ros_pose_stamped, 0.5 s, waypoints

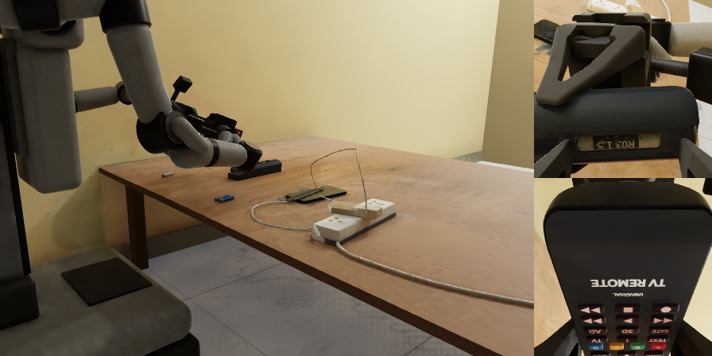R 440 93 157, 14 98 12, 36 -16 92, 46. L 403 114 174, 15 -96 -24, -93 -22 30, 57. Camera -258 -1025 341, 62 75 -25, 77 -64 0
right_pose: {position: {x: 0.4404, y: 0.0931, z: 0.1573}, orientation: {x: -0.173, y: -0.642, z: -0.741, w: 0.095}}
right_gripper: {position: 0.0463}
left_pose: {position: {x: 0.4030, y: 0.1139, z: 0.1738}, orientation: {x: 0.671, y: -0.413, z: 0.401, w: 0.468}}
left_gripper: {position: 0.0567}

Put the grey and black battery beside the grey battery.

right_pose: {position: {x: 0.4420, y: 0.0917, z: 0.1564}, orientation: {x: -0.172, y: -0.644, z: -0.740, w: 0.093}}
right_gripper: {position: 0.0005}
left_pose: {position: {x: 0.4063, y: 0.1082, z: 0.1731}, orientation: {x: 0.672, y: -0.408, z: 0.399, w: 0.471}}
left_gripper: {position: 0.0584}
